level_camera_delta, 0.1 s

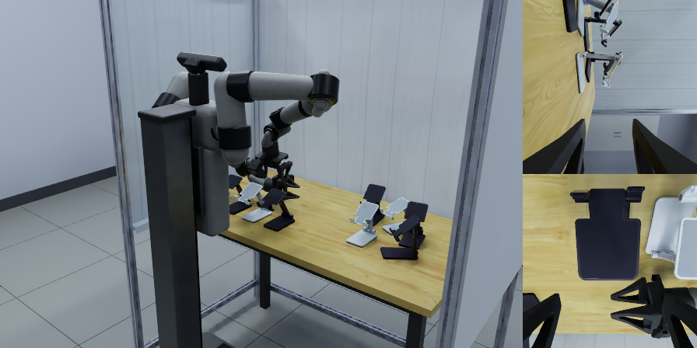R 46 632 1695, 14 98 15, -77 1 64, 83. L 134 735 1816, 82 0 -57, 0 -100 0, 38. Camera 821, 0 34 94, 100 0 0

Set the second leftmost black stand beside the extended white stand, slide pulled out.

R501488498499500499502 L500500500500500500501
